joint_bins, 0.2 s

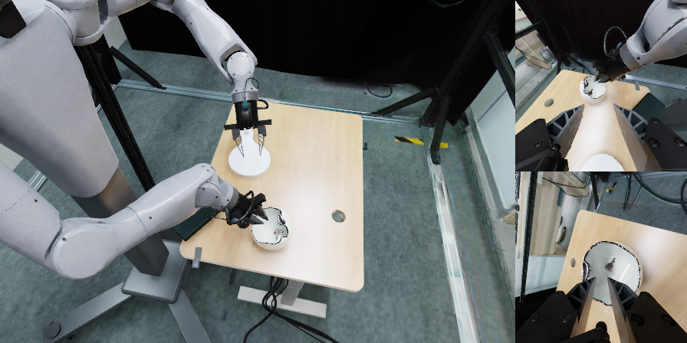R joints -59 -79 18 -72 124 -38 -39, 472 41 116, 63 11 -77, -69 -38 -62, 18. L joints 17 -20 19 -95 -49 0 -32, 403 189 248, 28 -66 -70, -94 -32 -7, 48. Camera 535 -394 953, -11 59 -80, 98 20 0

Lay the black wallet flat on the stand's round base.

131 144 122 88 120 111 103 58 128 128 128 128 128 128 128 158
